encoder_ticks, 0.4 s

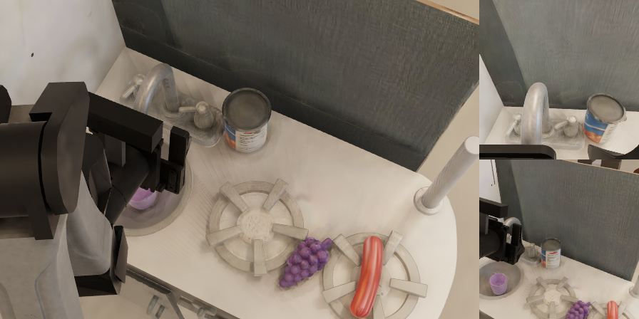R joints 31 123 17 85 25 9, 338 124 98, 94 6 -33, 7 -100 0, 71. Camera 76 -126 883, 33 17 -93, 46 -89 0
2398,3450,2244,3011,2335,2154,71

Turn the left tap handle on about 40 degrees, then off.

2554,3464,2227,2989,2478,2234,71
